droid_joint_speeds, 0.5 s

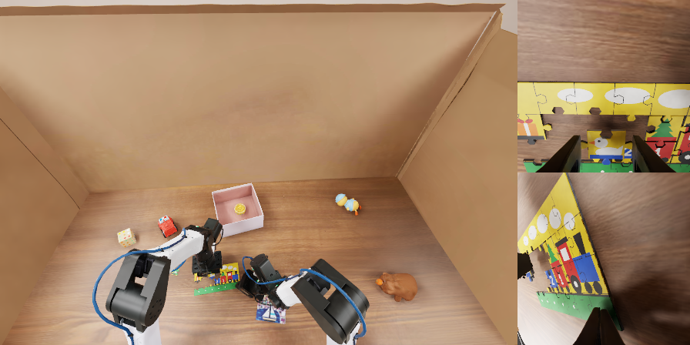R joints 38 105 33 25 -22 69, 259 32 14, 26 68 -68, -27 -63 -73, 2. L joints -20 111 70 -52 2 -27, 303 134 27, -7 -1 -100, 13 -99 0, 33. Camera -47 -32 909, 70 -3 -72, -6 -100 -1

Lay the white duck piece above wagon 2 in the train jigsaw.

[0.00, 0.00, 0.00, 0.00, 0.00, 0.00, 0.97, 0.00, -0.01, -0.01, 0.02, 0.00, -0.01, 0.66]
